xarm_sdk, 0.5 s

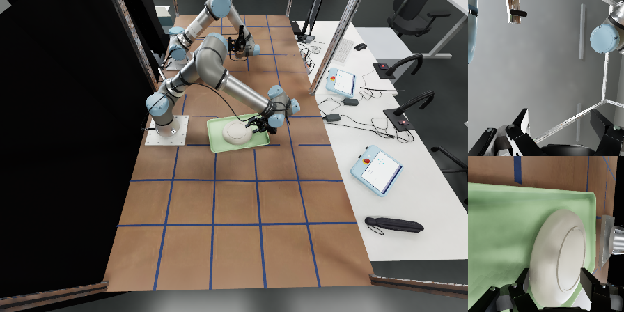R 525 -392 41, -75 0 -67, -67 -1 75, 73. L 478 125 357, 2 -60 80, 3 -80 -60, 88. Camera 408 -1135 988, 1 50 -87, 100 -1 1
right.set_servo_cartesian([524.6, -391.9, 40.7, 131.8, 0.2, -89.5])
right.set_gripper_position(706)
left.set_servo_cartesian([477.9, 124.8, 357.2, -37.2, -0.1, -177.9])
left.set_gripper_position(849)

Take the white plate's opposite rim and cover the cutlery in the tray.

right.set_servo_cartesian([554.8, -390.3, 53.3, 131.9, 0.2, -89.5])
right.set_gripper_position(711)
left.set_gripper_position(847)
